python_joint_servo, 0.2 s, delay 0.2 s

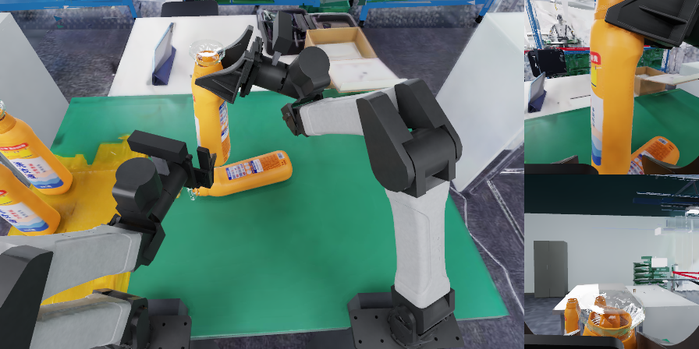R joints 26 124 81 77 -54 31, 417 119 365, 8 94 33, 100 -7 -4, 63. L joints -15 71 11 56 4 0, 334 148 221, 94 -33 -6, -33 -94 0, 74. Camera -92 30 736, 58 -3 -81, -3 -100 1
right.servo_j([0.451, 2.159, 1.413, 1.337, -0.948, 0.547])
right.gripper.move(0.063)
left.servo_j([-0.260, 1.231, 0.193, 0.975, 0.072, 0.006])
left.gripper.move(0.074)

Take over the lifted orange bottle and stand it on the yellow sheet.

right.servo_j([0.445, 2.155, 1.425, 1.338, -0.961, 0.548])
right.gripper.move(0.023)
left.servo_j([-0.265, 1.325, 0.261, 1.016, 0.053, 0.011])
